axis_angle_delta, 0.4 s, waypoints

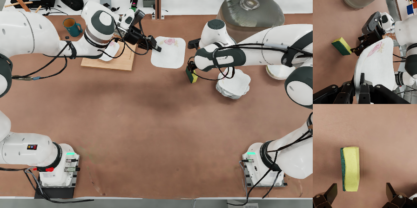R 478 -231 93, 0 -1 -100, 31 -95 1, 89. L 472 7 294, -13 -82 -56, -36 -49 80, 10. Camera -92 7 1032, 36 1 -93, 0 -100 -1

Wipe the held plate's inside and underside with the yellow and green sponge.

right position: -0.3 1.1 -5.1; rotation: 0.67 0.43 0.60 0.3; gripper: 8.9
left position: 0.1 -0.1 0.0; rotation: -0.56 0.00 0.83 0.2; gripper: 0.0
